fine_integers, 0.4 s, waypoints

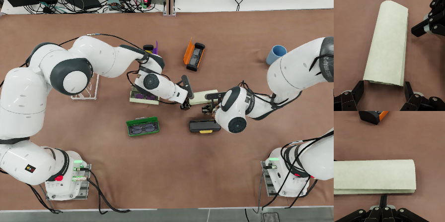R 306 -197 23, 58 8 -81, 13 -99 -1, 0. L 343 -79 7, 12 -52 -85, -97 -23 1, 72. Camera -97 36 1024, 35 0 -94, -1 -100 -1
30622,-19683,2303,-29403,-1934,-9471,0,34300,-7890,741,21410,-16829,6154,7194

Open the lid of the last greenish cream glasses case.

30622,-19683,2303,-29413,-2021,-9481,0,34216,-7916,966,21468,-16884,6097,6705
